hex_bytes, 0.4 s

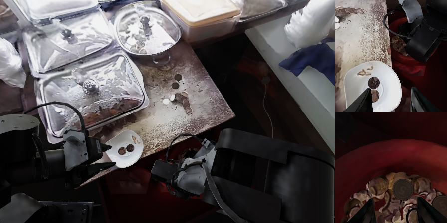R 113 657 125, 35 78 52, 81 3 -59, 41. L -147 442 89, 74 62 27, 35 -1 -94, 40. Camera 566, -1 91 42, 100 1 0

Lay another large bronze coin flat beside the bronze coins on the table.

7AF7FC8A08167FF80394180080080080080080097A
